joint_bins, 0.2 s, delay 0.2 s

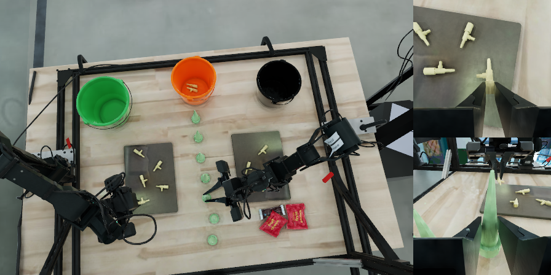R joints 21 118 37 66 10 4, -133 -5 74, -16 95 -26, 99 17 -1, 17. L joints -44 78 32 -24 -26 -51, -127 223 51, 9 -52 -85, -98 -19 1, 9. Camera -194 -6 1035, 25 -2 -97, -11 -99 -1

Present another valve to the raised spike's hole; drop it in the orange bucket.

128 119 129 118 128 128 0 137 124 129 133 135 150 0
